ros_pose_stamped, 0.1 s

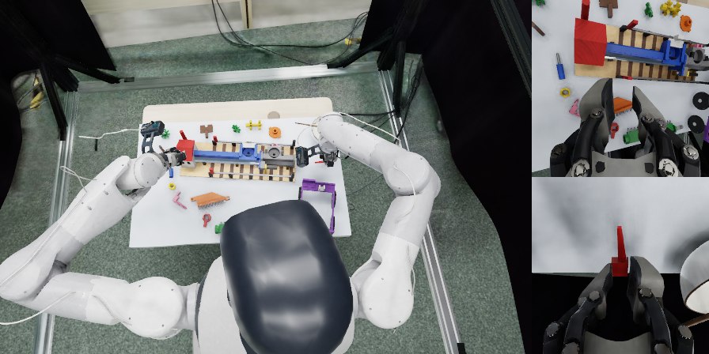R 483 -247 44, -1 -11 -99, 100 0 -1, 16. L 459 261 225, 55 -30 -78, 0 -93 36, 19. Camera 9 16 1235, 33 -2 -94, -5 -100 0
right_pose: {position: {x: 0.4831, y: -0.2472, z: 0.0441}, orientation: {x: 0.705, y: 0.707, z: -0.042, w: 0.034}}
right_gripper: {position: 0.0161}
left_pose: {position: {x: 0.4589, y: 0.2609, z: 0.2248}, orientation: {x: 0.942, y: 0.052, z: 0.283, w: 0.173}}
left_gripper: {position: 0.0192}

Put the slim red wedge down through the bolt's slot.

right_pose: {position: {x: 0.4683, y: -0.2101, z: 0.0795}, orientation: {x: 0.658, y: 0.752, z: -0.034, w: 0.024}}
right_gripper: {position: 0.0000}
left_pose: {position: {x: 0.4589, y: 0.2612, z: 0.2248}, orientation: {x: 0.942, y: 0.052, z: 0.283, w: 0.173}}
left_gripper: {position: 0.0191}
